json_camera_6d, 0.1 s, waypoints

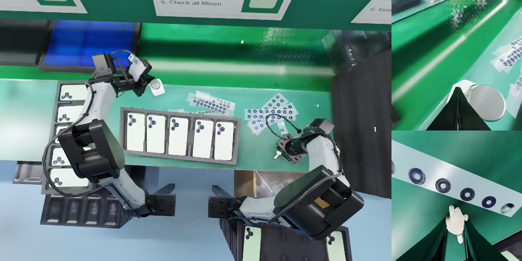R 362 85 767, -2 21 98, 64 75 -15, 25. L -181 -212 742, 64 -34 69, 62 75 -21, 0. Camera 780, 0 -20 -98
{"right": {"position": [0.362, 0.085, 0.767], "rotation": [0.767, -0.624, 0.149, 0.641, 0.752, -0.153], "gripper": 0.025}, "left": {"position": [-0.181, -0.212, 0.742], "rotation": [0.452, -0.563, -0.692, 0.622, 0.755, -0.209], "gripper": 0.000}}

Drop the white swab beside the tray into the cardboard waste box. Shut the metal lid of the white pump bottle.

{"right": {"position": [0.359, 0.086, 0.771], "rotation": [0.768, -0.619, 0.162, 0.640, 0.754, -0.149], "gripper": 0.000}, "left": {"position": [-0.184, -0.230, 0.734], "rotation": [0.457, -0.535, -0.711, 0.621, 0.764, -0.176], "gripper": 0.000}}
